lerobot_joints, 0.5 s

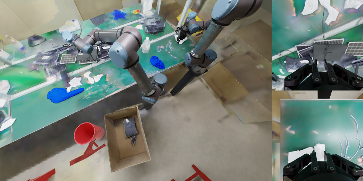R joints 65 -88 137 -139 -90 -24, 393 -303 813, 0 0 -100, 0 100 0, 29. L joints 122 -58 80 -128 -113 55, 619 697 956, 43 -20 -88, 42 91 -1, 30. Camera -263 629 1728, 34 -17 -93, -46 -89 0
{"right_j1.pos": 65.2, "right_j2.pos": -87.6, "right_j3.pos": 137.3, "right_j4.pos": -139.2, "right_j5.pos": -90.0, "right_j6.pos": -24.0, "right_grip.pos": 34, "left_j1.pos": 122.4, "left_j2.pos": -57.8, "left_j3.pos": 79.9, "left_j4.pos": -127.8, "left_j5.pos": -113.2, "left_j6.pos": 54.5, "left_grip.pos": 35}

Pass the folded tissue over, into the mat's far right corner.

{"right_j1.pos": 65.2, "right_j2.pos": -87.6, "right_j3.pos": 137.3, "right_j4.pos": -139.2, "right_j5.pos": -90.0, "right_j6.pos": -24.0, "right_grip.pos": 0, "left_j1.pos": 123.3, "left_j2.pos": -56.7, "left_j3.pos": 79.0, "left_j4.pos": -127.7, "left_j5.pos": -112.9, "left_j6.pos": 55.8, "left_grip.pos": 34}
